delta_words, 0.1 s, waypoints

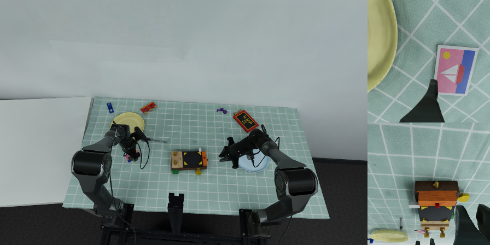R 204 922 381, -49 87 -4, 5 -1 -100, 15. L -227 976 424, 3 100 0, 58 -1 -81, 70. Camera 1025, 2 85 53, 100 -3 0

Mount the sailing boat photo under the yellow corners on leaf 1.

R right 0 tipaway 1 open 1 L left 6 up 3 away 2 cw 3 tipleft 1 close 1
